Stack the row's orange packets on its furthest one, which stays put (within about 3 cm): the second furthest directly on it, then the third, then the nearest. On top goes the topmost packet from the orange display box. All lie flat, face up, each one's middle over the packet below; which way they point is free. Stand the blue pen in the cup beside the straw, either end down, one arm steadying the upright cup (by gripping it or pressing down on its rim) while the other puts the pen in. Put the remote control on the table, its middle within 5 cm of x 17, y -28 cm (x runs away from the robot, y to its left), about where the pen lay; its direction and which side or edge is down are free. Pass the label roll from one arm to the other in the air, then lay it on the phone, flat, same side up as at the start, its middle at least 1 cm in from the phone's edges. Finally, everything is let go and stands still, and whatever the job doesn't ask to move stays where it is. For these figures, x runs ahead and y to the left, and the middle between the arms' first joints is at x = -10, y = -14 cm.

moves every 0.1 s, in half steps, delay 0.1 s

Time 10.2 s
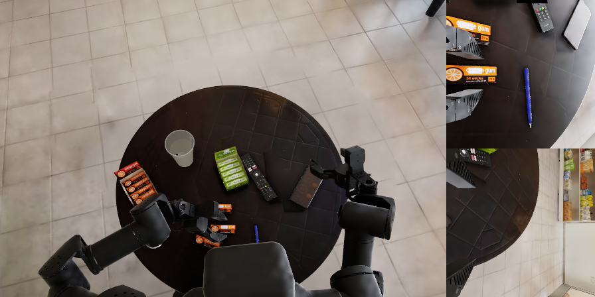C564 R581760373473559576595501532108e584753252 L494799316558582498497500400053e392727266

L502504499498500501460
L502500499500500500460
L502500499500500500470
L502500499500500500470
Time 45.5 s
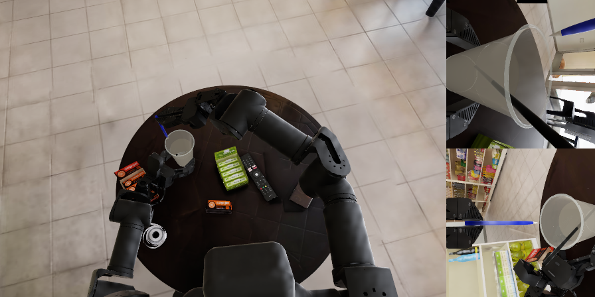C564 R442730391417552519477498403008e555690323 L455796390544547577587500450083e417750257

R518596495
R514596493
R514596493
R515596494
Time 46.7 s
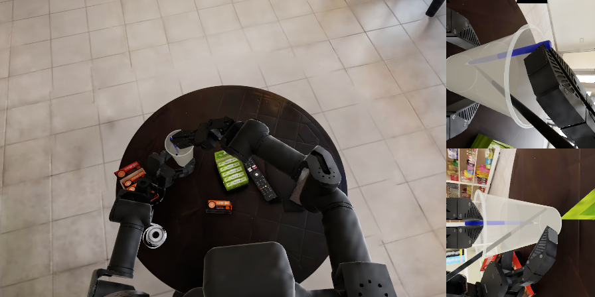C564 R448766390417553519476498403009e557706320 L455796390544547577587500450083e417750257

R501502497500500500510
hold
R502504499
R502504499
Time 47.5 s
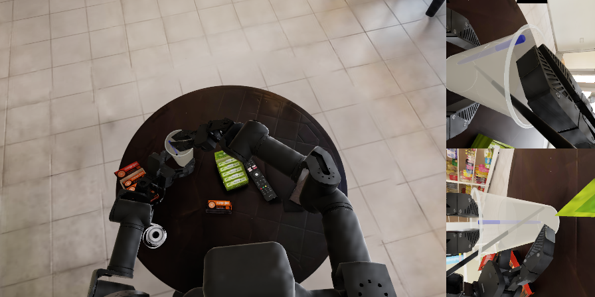C564 R448767390417553519476498403019e557706319 L455796390544547577587500450083e417750257

hold
R513488498 L500500500500500500527
R524478494 L500500500500500500527
R546458492 L503496501500500500522
R555442490 L503494501500500500510
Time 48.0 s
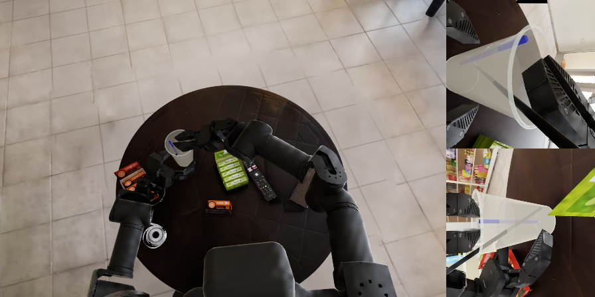C564 R452765388418554519476498403019e563706320 L455796390544547576587500451102e417750257

R570446487495508494506 L504494500
R574458482491516487506 L503496501
R584474475487520480512 L494490488
R595492471483524475509 L486482473
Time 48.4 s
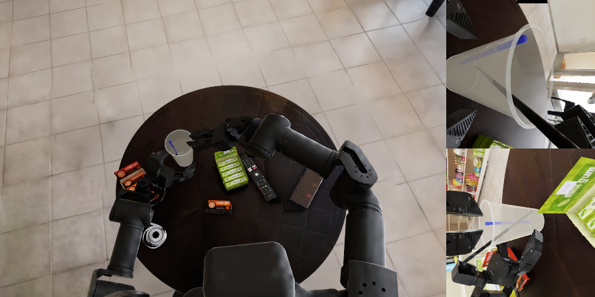C564 R467758385424561522467494406024e578701320 L455796390544547576587500450109e416750256

R600514471485522479510 L468470451
R600532471487518484507 L460460435
R592546473481524476513 L455458426
R578548473475532468511 L461460423
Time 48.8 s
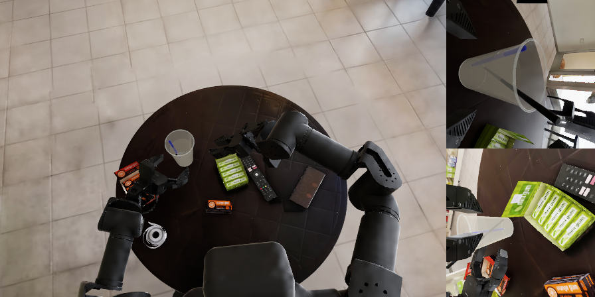C564 R488763379440576526450490414036e588699318 L449789379544547576587499450109e409748246

R566540475476532470517 L462468409504520498500
R571544477476534470512 L464476395506538495500
R583558473475534468517 L453494387504544495500e456460449
R584564471473534469512e483496506 L456502383502546495500e467468463
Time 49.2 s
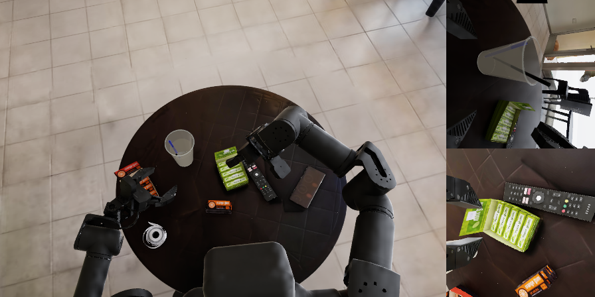C564 R506773374467592523428492431053e585700319 L443781359560542568575499434108e399742233

R584566471476532470515e489492505 L452510385502542495500
R587560480480528470510 L454512389502540495500
R560542485485520480509 L459520393502544495500
R537528490491514487505 L461522398504550494500
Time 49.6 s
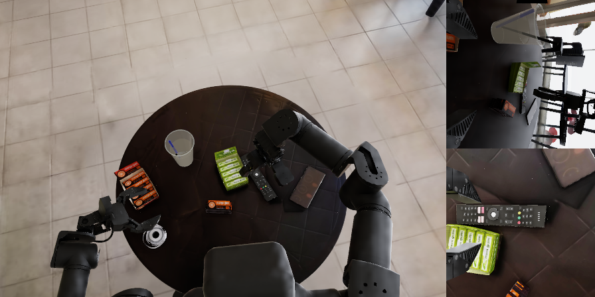C564 R523786368491599512414498449068e582700319 L436782335582537543547498412109e395737229

R515512494495506496500 L463524406503548492500
R502504499 L466524412503542492500
L477518438504528494500
L484514461503518496500
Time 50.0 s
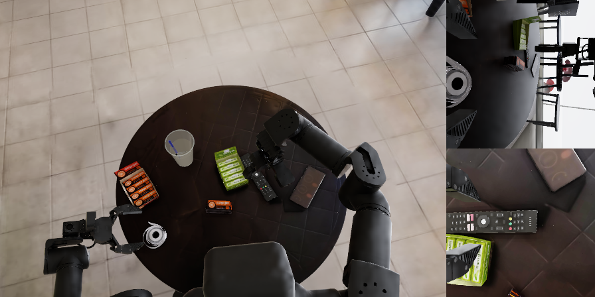C564 R526788367495599509412500453071e582701319 L429786314594532514515500401109e395738236

Re500486504 L492506484500508500500
Re500486504 Le489490505
R502496504 Le490490503
L500502496
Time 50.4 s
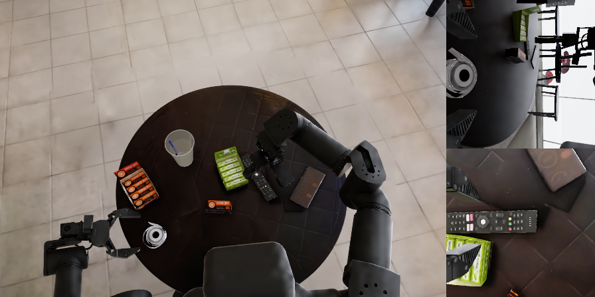C564 R526789367495599509412500453071e582700320 L427787311595531509510500400108e395738239

hold
hold
hold
hold
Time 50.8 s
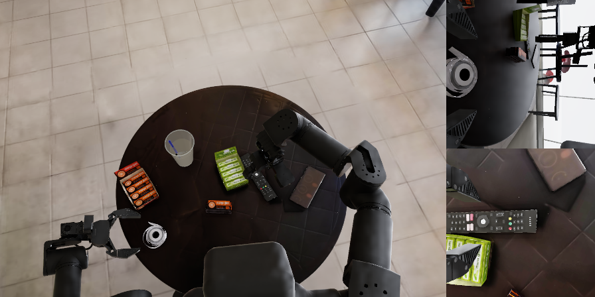C564 R526789367495599509412500453071e582700320 L427787310595531509509500400108e395738239

hold
hold
R511502486
R519506472
R524532468499498498500
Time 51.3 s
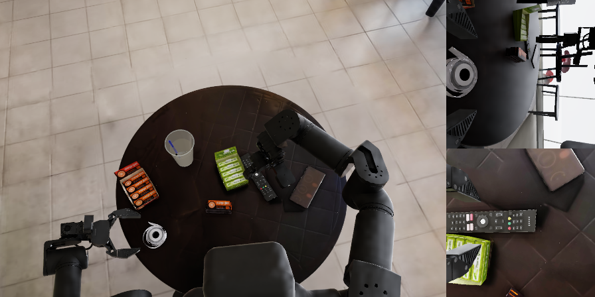C564 R527788366495599509412500453071e584700319 L427787310595531509509500400108e395738239

R519552468
R511552478
R505546488
R500538496
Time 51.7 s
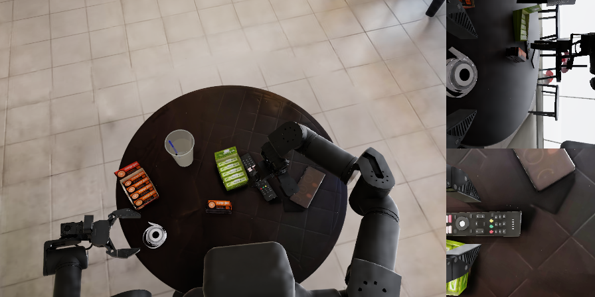C564 R531797361495599509412500452071e589704316 L427787310595531509509500400108e395738239

R500536496
R501522497500500500460
R501510497500500500460
R499504498500500500460
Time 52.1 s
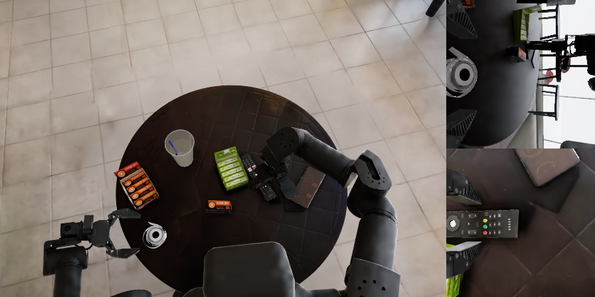C564 R531802361495599509412500452055e588706316 L427787310595531509509500400108e395738239

R501504497499500498460
R501504497499500498460
R499504498500500500460
R501504497500500500460
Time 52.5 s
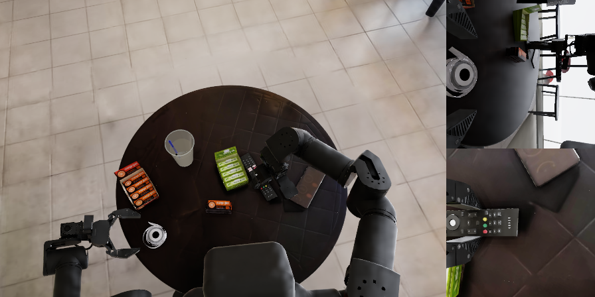C564 R530802361495599509412500452045e588706316 L427787310595531509509500400108e395738239

R501504497
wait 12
R505484497
R508466498
R519456477
R526452459
R536472421501502502490
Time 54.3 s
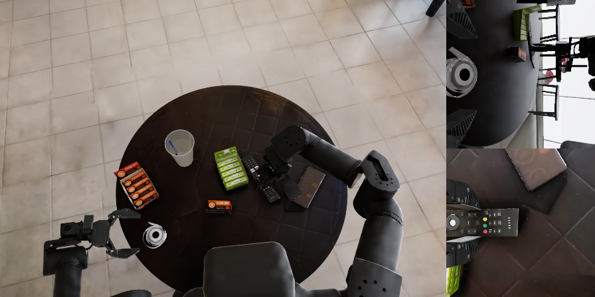C564 R533796357496600509412501452045e594705313 L427787310595531509509500400108e395738239

R536490391500504500490
R525500370498504501490
R510498367
R497496367498502501490
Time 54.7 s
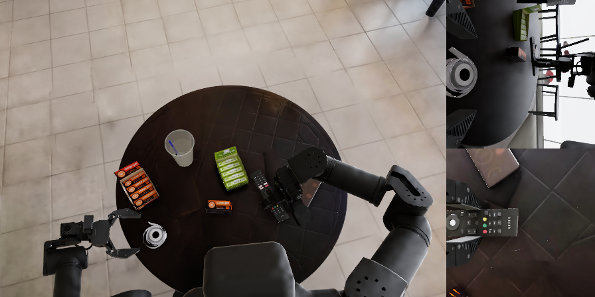C564 R539794336496599510411501455045e610705303 L427787310595531509509500400108e395738239

R489496369
R489508391498502501490
R494518418e516524465
R499528458e504526478
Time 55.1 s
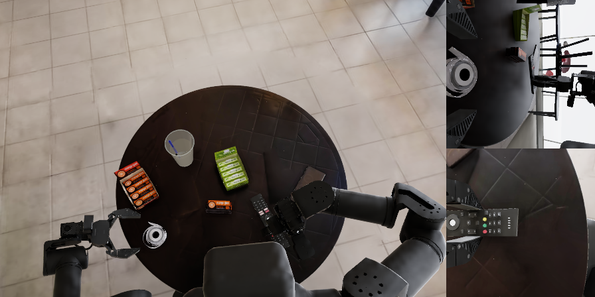C564 R538795313496599510410501457045e618707294 L427787310595531509509500400108e395738239

R496534484
R498530501
R499522498
R500510500500500500528
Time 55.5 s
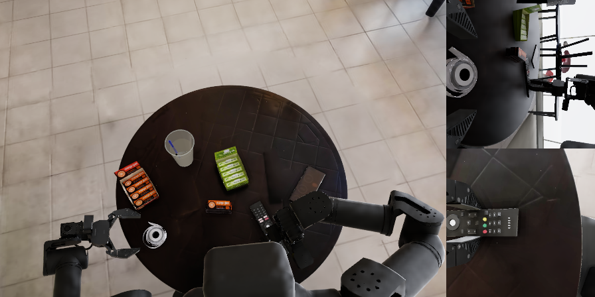C564 R537801309496599509410500457045e618711291 L427787310595531509509500400108e395738239

R498502501500500500528
R499500503500500500526
R499500503500500500512
hold
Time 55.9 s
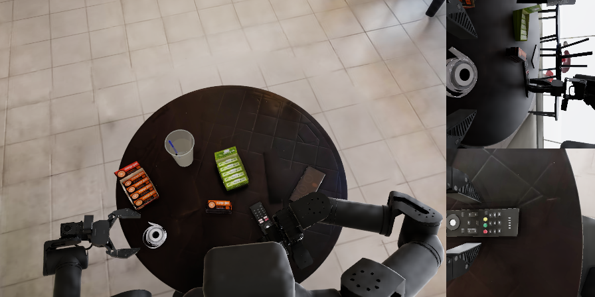C564 R537802309496600509410500457070e618712291 L427787310595531509509500400108e395738239

hold
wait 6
R500486500 L516514501
R500470500 L532526501
R494446505 L538536500501500497492
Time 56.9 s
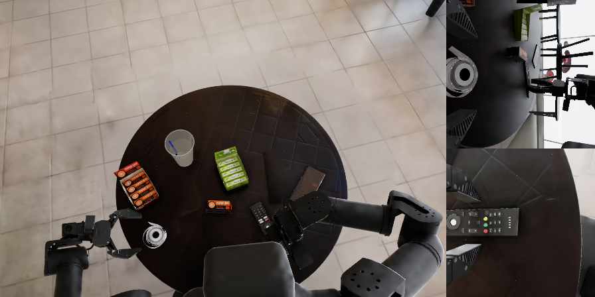C564 R537800308496600508410500457072e618711292 L429789310594532509509500400108e396738239

R487432509 L533538503501500497492e511510521
R464424518498512501505 L520538503500500500494e505504527
R447422525496524500505 L504536498
R429424532496528500510 L499518503500500500460
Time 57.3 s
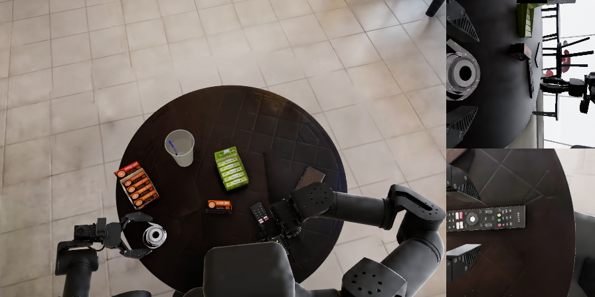C564 R533787310498600506407500464073e616709295 L434796310595531509509500400101e398741242

R418426533496530500508 L501506502500500500460
R423434533496528500510 L501500502500500500460
R431442528496524500507e443474556 L501500502500500500460e487488505
R451458523496518500506e460462545 L501500502500500500460e485486506
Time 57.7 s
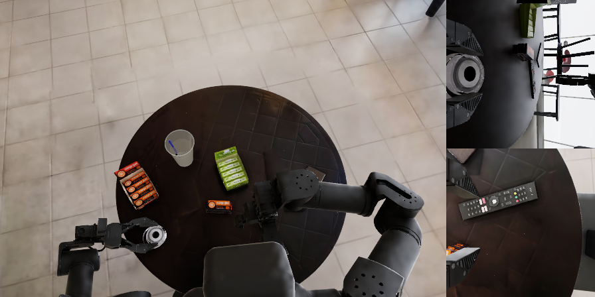C564 R518773316500600501401500484084e605710305 L434798311595530509510500400059e399741244

R470470520499510498500 L500504496499502503460
R487488509 L502502499500500500460
R496496502 L500500500500500500460
L500500500500500500460
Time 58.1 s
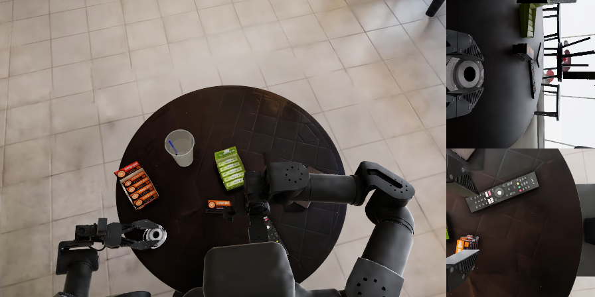C564 R512768318500600500400500490088e599706310 L435798311595531509509500400046e398740245

hold
hold
hold
hold
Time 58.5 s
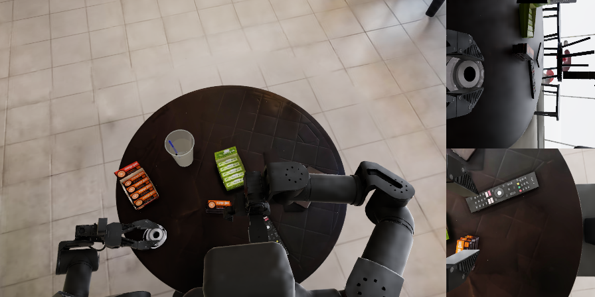C564 R512768318500600500400500491088e599706310 L435798311595531508509500400046e397740245

L503484501
L503468501
L530456502
L556454505
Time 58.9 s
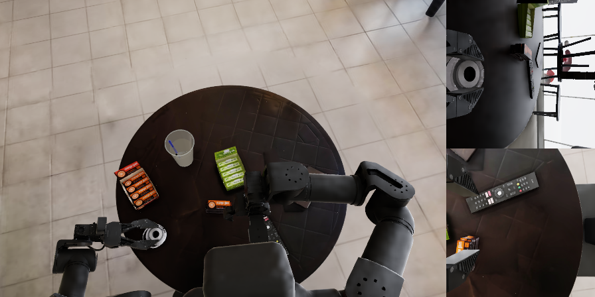C564 R513768318500600500400500491088e600706310 L436794311594531509510500400046e394737242

L589456504
L608460505
L619462504
L619464504
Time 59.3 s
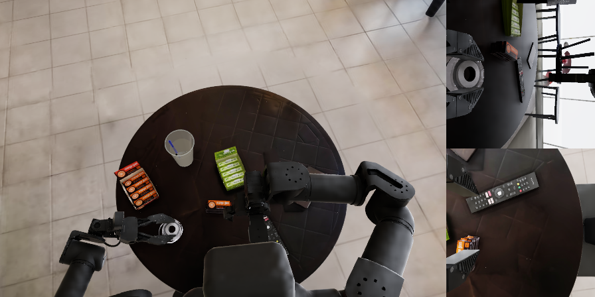C564 R513768318500600500400500491088e600706310 L454787314594532510510500401046e390733237

L620468506
L623470507
L624474509
L622478509
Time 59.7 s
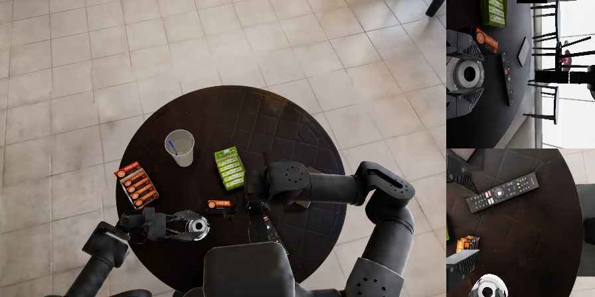C564 R513768318500600500400500491088e600706310 L478783315594532509510499400046e393736237

L622482509e552548514
L624482510e562552515
L615482510
L604484510
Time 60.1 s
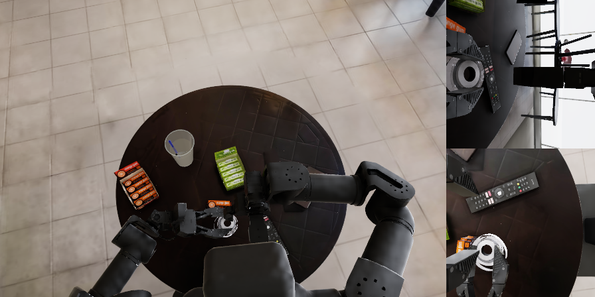C564 R513768318500600500400500491088e600706310 L503781317594532509509499400046e403744240

L575488506
L552488505
L522492504
L508492503
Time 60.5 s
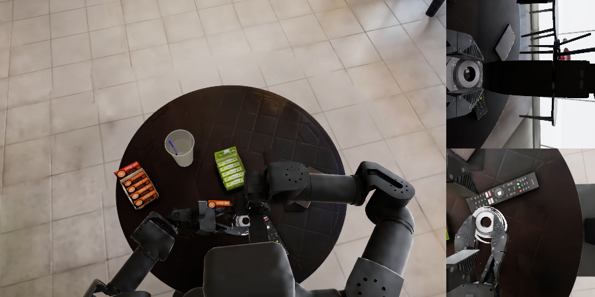C564 R513768318500600500400500491088e600706310 L516780318595531508509500400046e410749244

L501494502
L501494502
L501494502
L501496502
L499496503
hold
R503516501
R505530502
R509546500
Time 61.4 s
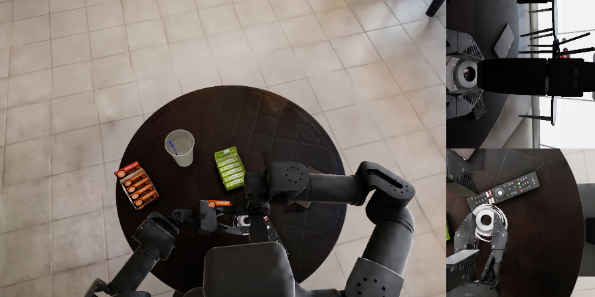C564 R513769319500600500400500491088e600706310 L517780319595531508509500400046e410749244

R511552499e507488501
R510552497e505482504
R509544504
R504538503
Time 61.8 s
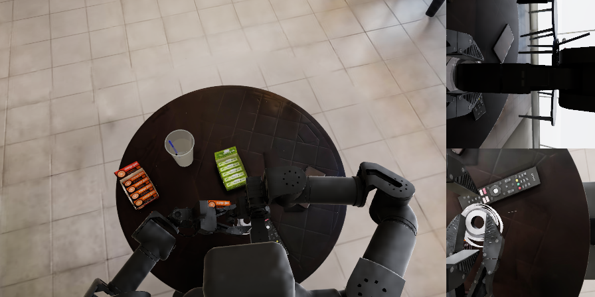C564 R514778319500600500400500491088e601705310 L517780319595531508509500400046e410749244

R501536497
R500524496500500500460
R500510496500500500460e497494504
R498504496500500500460e498492505
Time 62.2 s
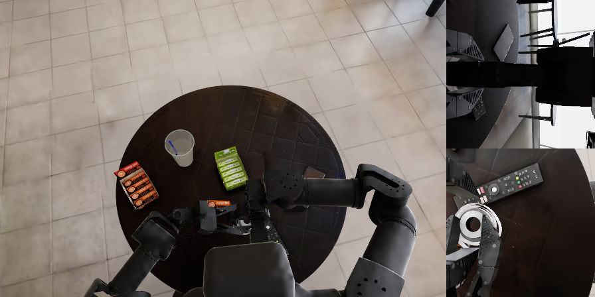C564 R514784319500600500400500491073e601706310 L517780319595531508509500400046e410749244

R500500500500498500460
R499502498498498501460
R502502499499500498460
R502502499499500498460
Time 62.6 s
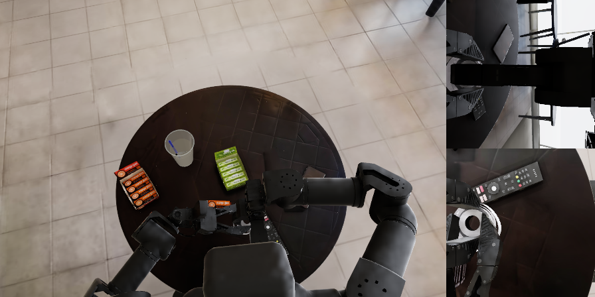C564 R514783319500600500400500491046e600705310 L517779319595531508509500400046e410749244

R502502499500500500460
hold
hold
hold
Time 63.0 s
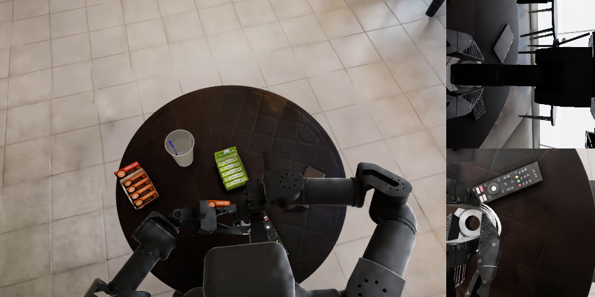C564 R514784319500600500400500491046e600705310 L517780319595531508509500400046e410749244

hold
L500500500500500500524
L500500500500500500524
L500500500500500500521
R496498502 L500502500500500500509
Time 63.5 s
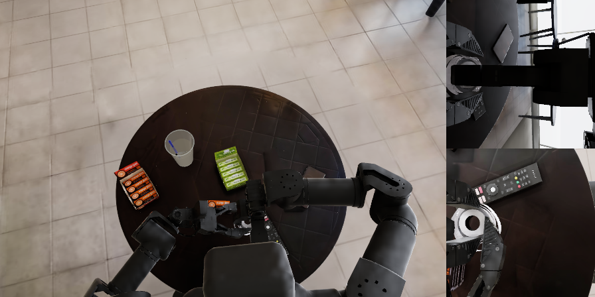C564 R515784319500600500400500491046e601705310 L517779319595531508509500400063e410749244

R496498502
R496498500
hold
hold
R517500503 L486496498500500500531
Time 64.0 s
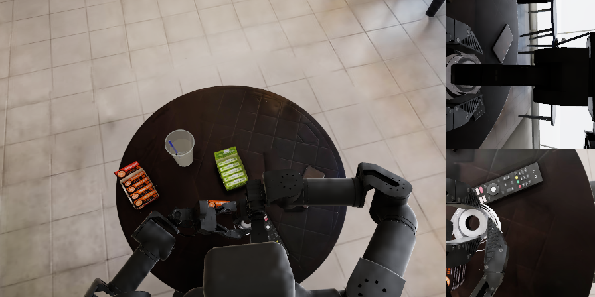C564 R514784319500600500400500491046e601705310 L517779319595531508509500400068e409749244

R537500506 L473490496500500500531
R573502523 L444482495500500500532
R596504538 L424474492500500500518
R611508562 L404470493501498502509
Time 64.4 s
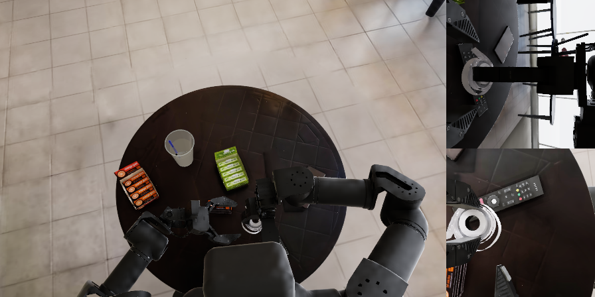C564 R524784321499600500401499490046e608703306 L508777318595531508509500400102e405745242

R611512576 L397466488
R610514583 L402470489
R610514583 L414474490e468466472
R610512583 L440480493e482480478
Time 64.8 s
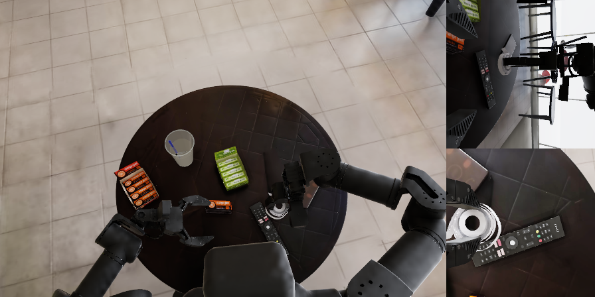C564 R546787335499600500401499489046e616697300 L488770316595531509509500400108e394737236

R610512583 L460486496
R605512577 L482494496
R598510573 L495500498
R569506555e484508513
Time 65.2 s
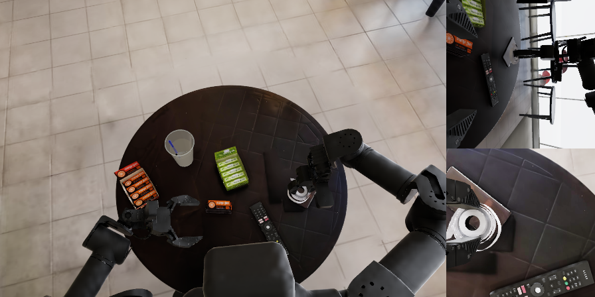C564 R568791350500600500401500490046e617695300 L481768316595531509510500400108e391734234

R544502538e486510512
R516504514
R506502504
hold
